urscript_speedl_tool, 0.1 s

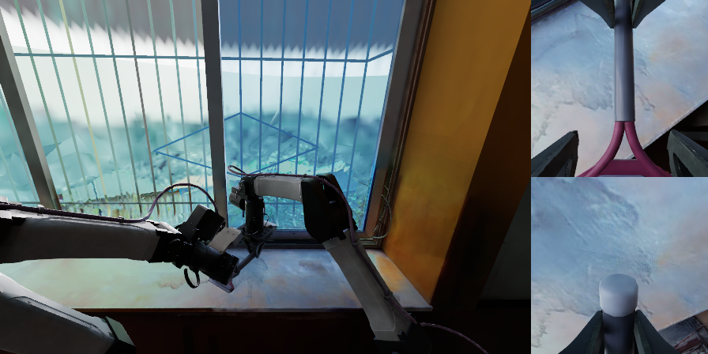R -27 459 596, 1 100 -1, 83 -1 -56, 17. L -98 430 493, 37 73 57, 83 1 -55, 58. Camera 552, 1 31 95, 100 -2 0

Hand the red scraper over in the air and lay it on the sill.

speedl(in_tool([0.000, 0.000, 0.000, 0.00, 0.00, 0.00]), a=5) # right
rq_move(255) # right
speedl(in_tool([0.001, 0.007, 0.108, 0.00, -0.03, 0.00]), a=5) # left
rq_move(91) # left
